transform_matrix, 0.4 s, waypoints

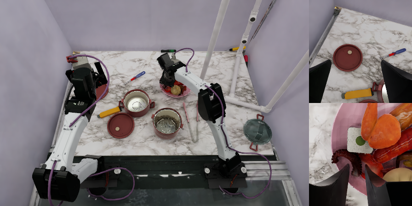R 486 -35 39, 49 0 -87, -31 -93 -17, 28. L 362 318 286, 93 24 -27, 27 -96 9, 86. Camera -169 51 972, 49 -2 -87, -1 -100 1
right matrix: 0.816 -0.310 0.488 0.486 -0.356 -0.934 0.002 -0.035 0.455 -0.175 -0.873 0.039; gripper: 0.028
left matrix: 0.240 0.271 0.932 0.362 0.155 -0.959 0.239 0.318 0.958 0.088 -0.272 0.286; gripper: 0.086

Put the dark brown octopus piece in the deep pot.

right matrix: 0.817 -0.312 0.485 0.485 -0.356 -0.935 -0.003 -0.034 0.454 -0.171 -0.874 0.037; gripper: 0.027
left matrix: 0.239 0.271 0.932 0.362 0.156 -0.959 0.239 0.318 0.959 0.088 -0.271 0.287
